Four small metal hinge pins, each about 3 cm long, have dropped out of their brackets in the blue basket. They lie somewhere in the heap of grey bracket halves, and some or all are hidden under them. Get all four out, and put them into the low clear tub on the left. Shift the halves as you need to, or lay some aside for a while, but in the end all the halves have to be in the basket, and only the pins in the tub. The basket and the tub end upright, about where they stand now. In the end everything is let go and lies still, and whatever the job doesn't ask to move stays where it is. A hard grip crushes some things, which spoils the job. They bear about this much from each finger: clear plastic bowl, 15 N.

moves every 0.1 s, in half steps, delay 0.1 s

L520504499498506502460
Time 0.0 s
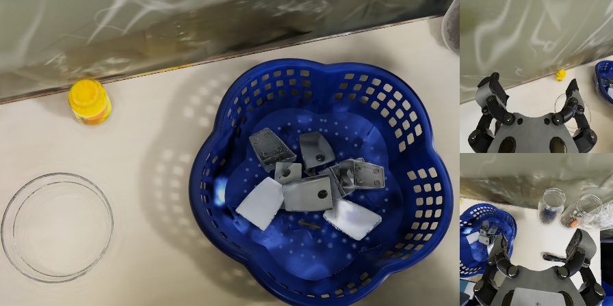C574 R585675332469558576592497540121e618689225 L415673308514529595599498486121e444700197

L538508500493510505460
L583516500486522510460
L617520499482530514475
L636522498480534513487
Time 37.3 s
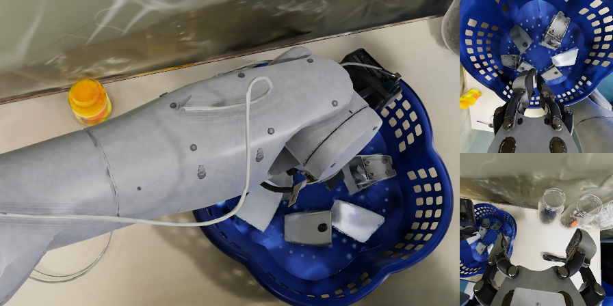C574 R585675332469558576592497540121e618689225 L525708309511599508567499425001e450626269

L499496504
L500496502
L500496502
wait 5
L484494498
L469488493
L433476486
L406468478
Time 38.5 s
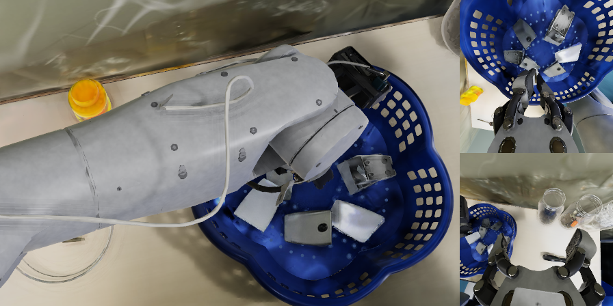C574 R585675332469558576592497540121e618689225 L520706308511599508567499426001e444624268

L382476475
L375488470
L373498469
L373500469e394508438
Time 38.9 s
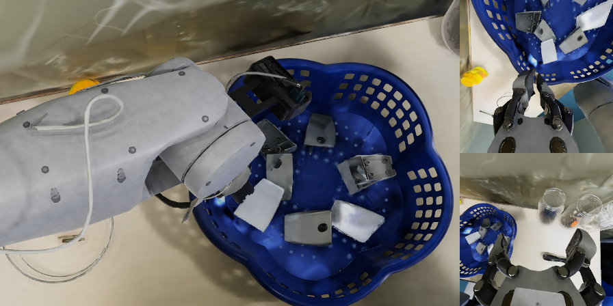C574 R585675332469558576592497540121e618689225 L496702302511599509567499426001e423620260

L373502469e397512428
L376504466
L374504465
L373502467
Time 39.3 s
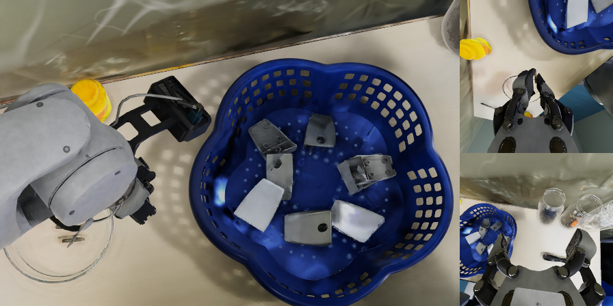C574 R585675332469558576592497540121e618689225 L470702297511599509566499425001e403621246

L389520472
L404538476
L446566482e480536469
L479588489e496546499
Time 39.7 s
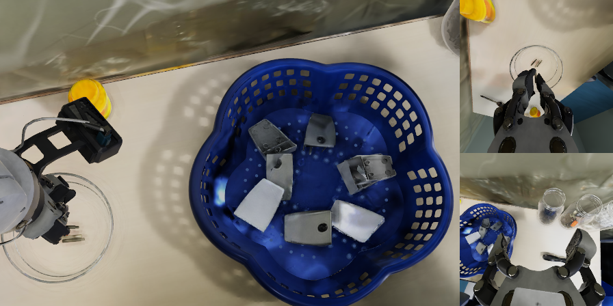C574 R585675332469558576592497540121e618689225 L449707293511599510567500426001e392622231

L500584488
L503570492
L503554494
L501544494
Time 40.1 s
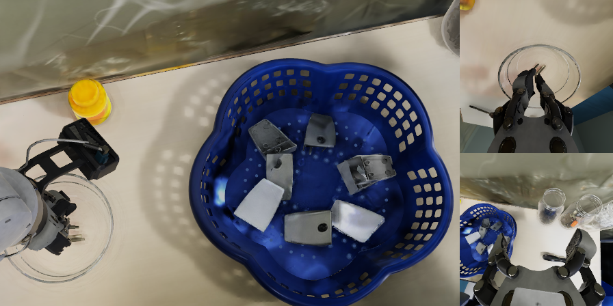C574 R585675332469558576592497540121e618689225 L448721292511599509567499426001e392629232

L501524494
L503510494
L503504496
L503504496
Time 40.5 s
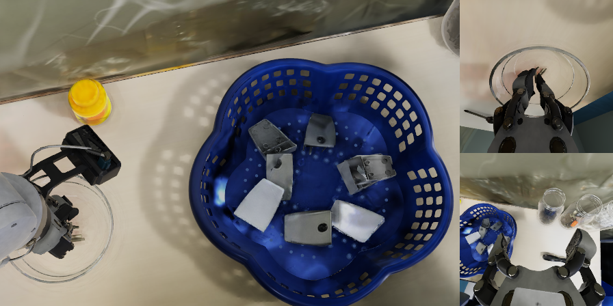C574 R585675332469558576592497540121e618689225 L447725291511599509567499426001e393630233

L503504496
L503504496
L502504498
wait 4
L500500500500500502521
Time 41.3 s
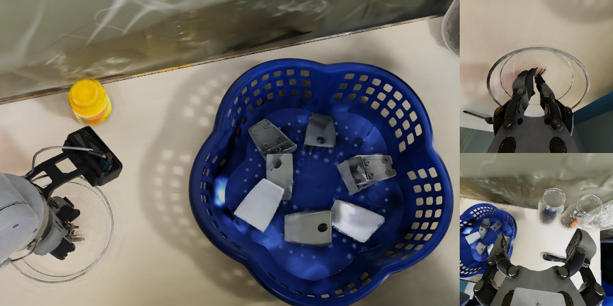C574 R585675332469558576592497540121e618689225 L448725291511599508567499426001e393630233

L500500500500500502521
L500500500500500500516
hold
hold
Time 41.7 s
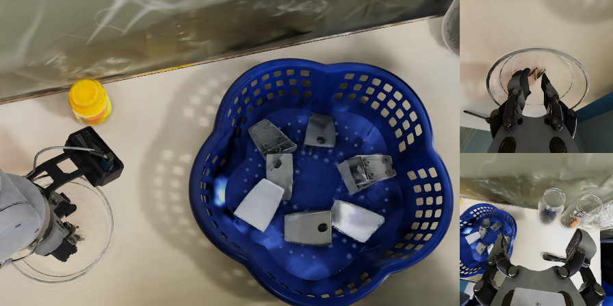C574 R585675332469558576592497540121e618689225 L448725291511599508567499426021e393630233

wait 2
L500484500
L500470500
L500432502
L498404502
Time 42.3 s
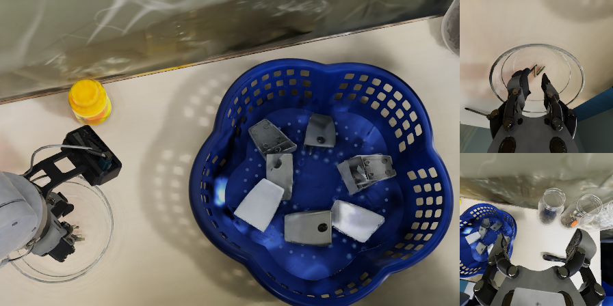C574 R585675332469558576592497540121e618689225 L447721290510599507567498426022e392629232

L488392496
L478396485
L480426487
L489452494
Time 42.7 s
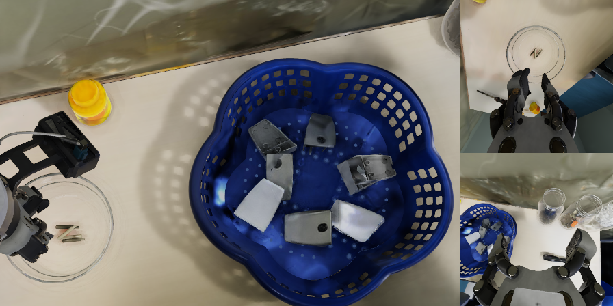C574 R585675332469558576592497540121e618689225 L444702288510599507567498426022e389623224

L497476495
L500490502
hold
hold
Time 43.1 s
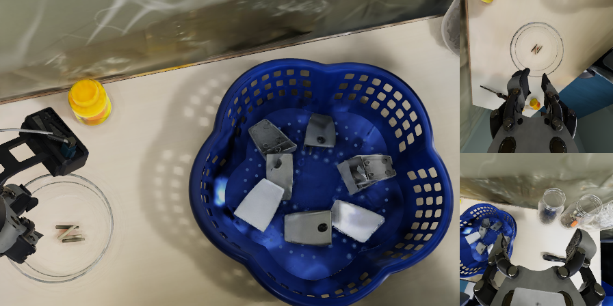C574 R585675332469558576592497540121e618689225 L443698287510599508567499426022e388622222

hold
hold
hold
hold
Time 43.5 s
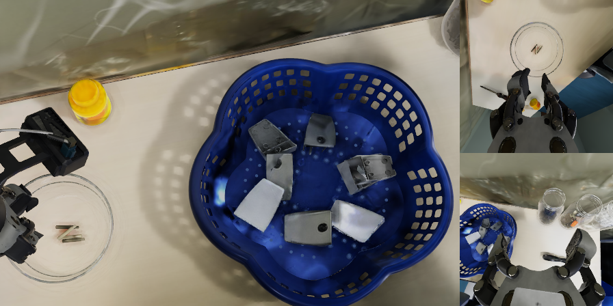C574 R585675332469558576592497540121e618689225 L443698287511599508567499426022e388622222

hold
hold
hold
hold
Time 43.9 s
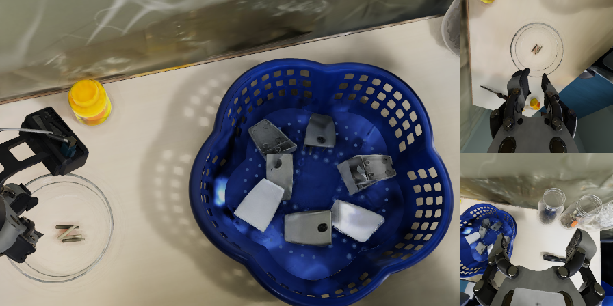C574 R585675332469558576592497540121e618689225 L443698287511599508567499426022e388622222

hold
hold
hold
hold
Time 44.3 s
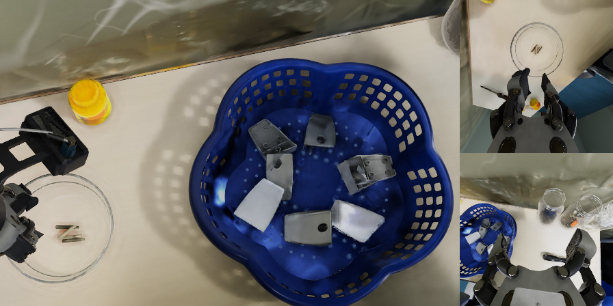C574 R585675332469558576592497540121e618689225 L443698287511599508567499426022e388622222

done
